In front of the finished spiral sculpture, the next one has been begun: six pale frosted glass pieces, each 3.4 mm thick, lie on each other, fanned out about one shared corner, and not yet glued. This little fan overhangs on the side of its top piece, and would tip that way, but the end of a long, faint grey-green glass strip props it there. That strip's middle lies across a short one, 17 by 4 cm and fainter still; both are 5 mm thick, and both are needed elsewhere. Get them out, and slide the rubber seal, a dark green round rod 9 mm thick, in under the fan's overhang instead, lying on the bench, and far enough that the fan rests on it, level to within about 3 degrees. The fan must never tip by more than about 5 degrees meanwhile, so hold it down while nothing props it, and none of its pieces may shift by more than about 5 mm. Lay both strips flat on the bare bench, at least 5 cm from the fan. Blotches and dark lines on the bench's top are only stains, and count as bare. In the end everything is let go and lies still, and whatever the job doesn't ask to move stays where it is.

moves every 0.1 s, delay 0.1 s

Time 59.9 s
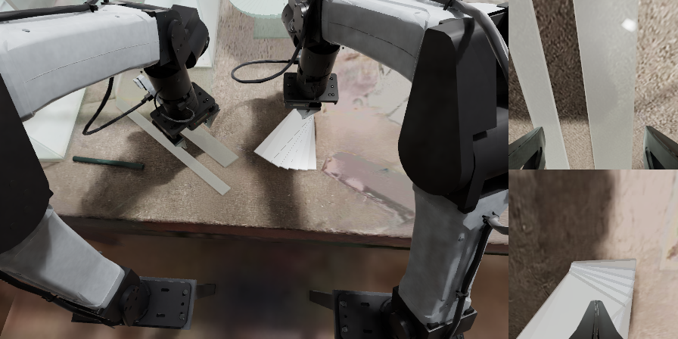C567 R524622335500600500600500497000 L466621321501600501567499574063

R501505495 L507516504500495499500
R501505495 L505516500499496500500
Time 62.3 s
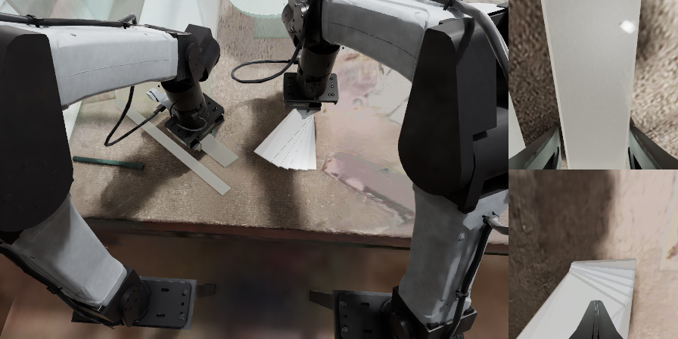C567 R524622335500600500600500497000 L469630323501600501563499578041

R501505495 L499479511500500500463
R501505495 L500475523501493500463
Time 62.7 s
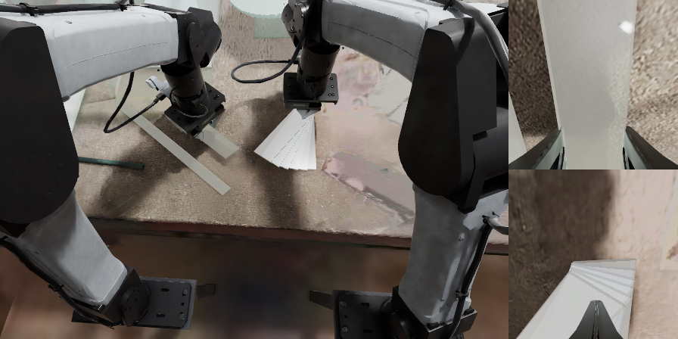C567 R524622335500600500600500497000 L470624327501600501562499579038

R501505495 L497495533500477500490
R501505495 L495498523500481500490
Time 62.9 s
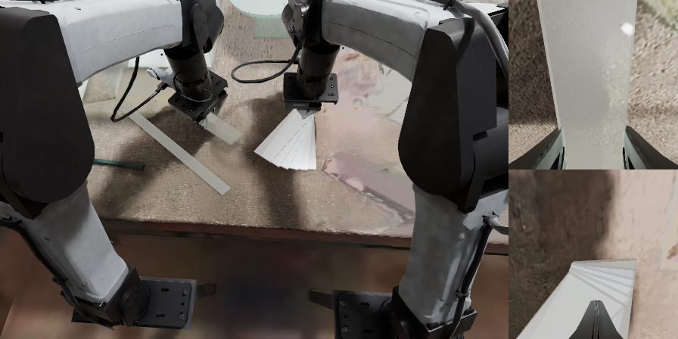C567 R524622335500600500600500497000 L471623333502600501555498583038

R501505495 L495501519500482500490
R501505495 L495503517500483500490
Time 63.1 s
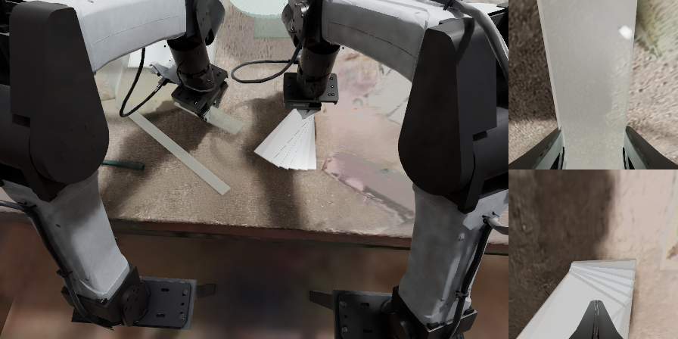C567 R524622335500600500600500497000 L472624337502600501548498588038

R501505495 L495505517500483500490
R501505495 L494504512500486500490
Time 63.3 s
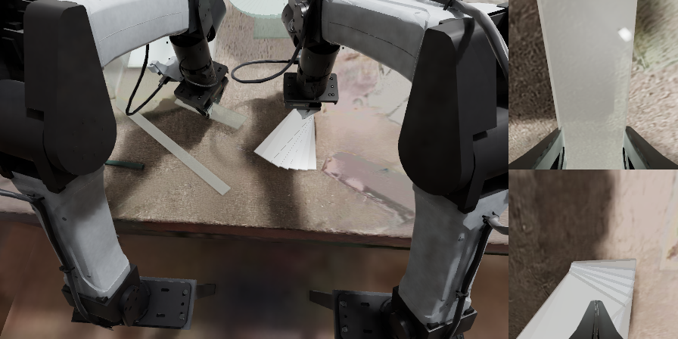C567 R524622335500600500600500497000 L472625340502600502541498591038

R501505495 L493504507500490500490
R501505495 L493504504500493500490
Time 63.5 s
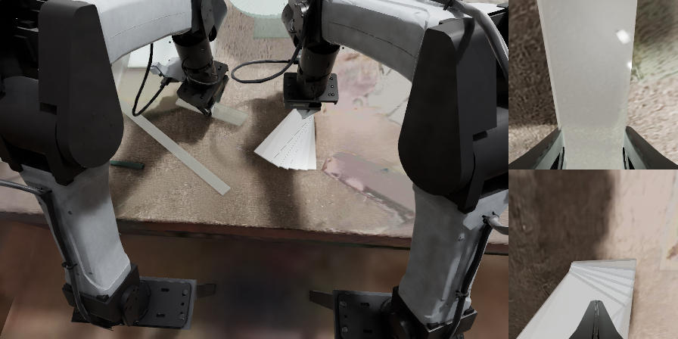C567 R524622335500600500600500497000 L472626342501600501536498593038

R501505495 L493505503500495500490
R501505495 L493506502500496500490
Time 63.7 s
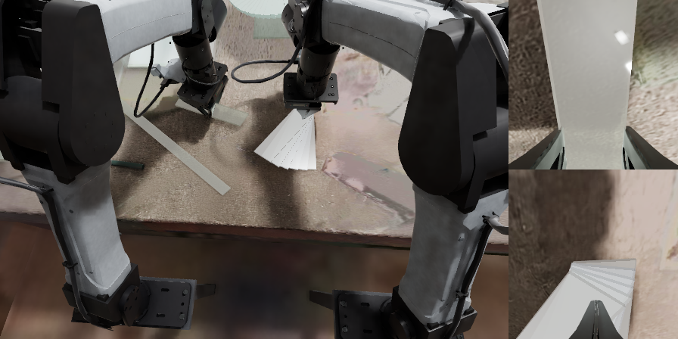C567 R524622335500600500600500497000 L472627342501600501534499594038

R501505495 L493507502500497500490
R501505495 L493509500
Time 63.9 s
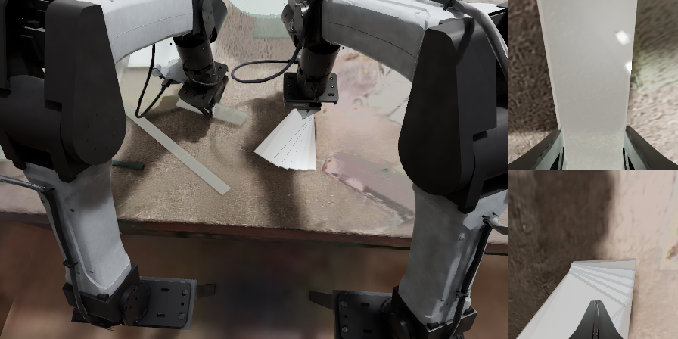C567 R524622335500600500600500497000 L472627343501600502534498594038

R501505495 L493508498
R501505495 L492507496498497501490
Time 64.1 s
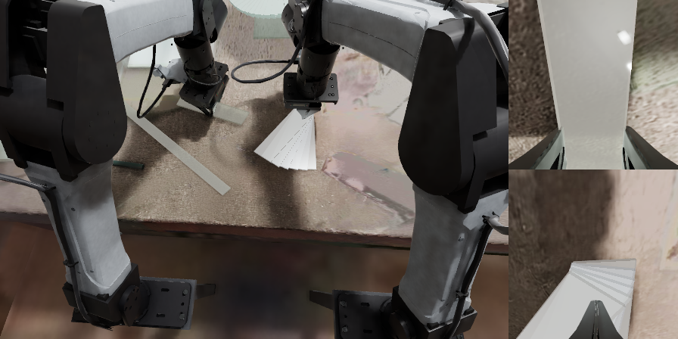C567 R524622335500600500600500497000 L473628343502600503534497594038

R501505495 L492505495498497501490
R501505495 L492505495498498501490
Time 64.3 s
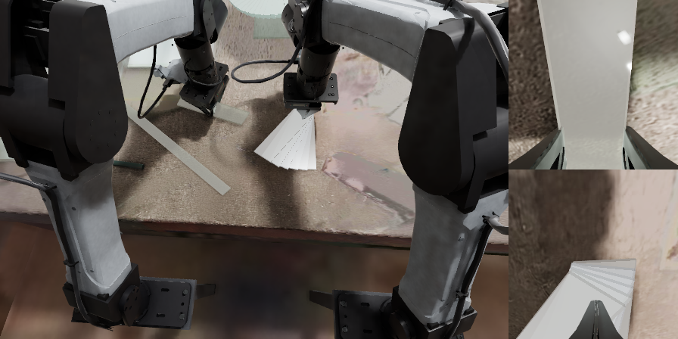C567 R524622335500600500600500497000 L473628344502600503533497594038

R501505495 L492505495498498501490
R501505495 L492505495498498501490
R501505495 L493504496
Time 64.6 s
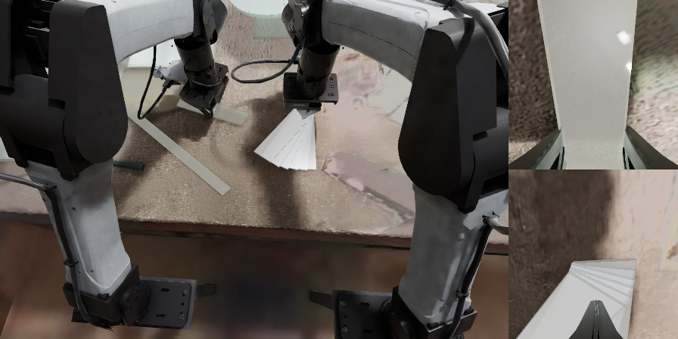C567 R524622335500600500600500497000 L472629343502600502533497594038

R501505495 L495502498
R501505495 L497500499
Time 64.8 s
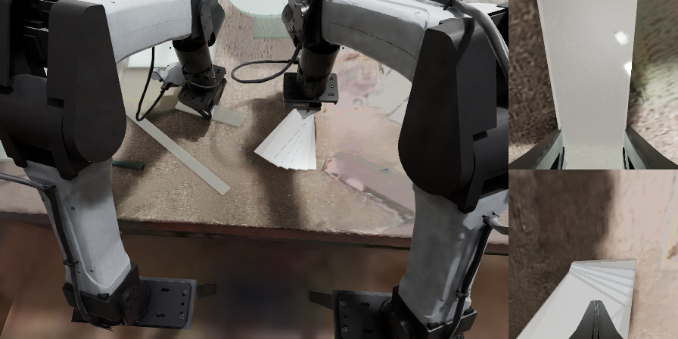C567 R524622335500600500600500497000 L471630342501600501532499595038

R501505495
R501505495
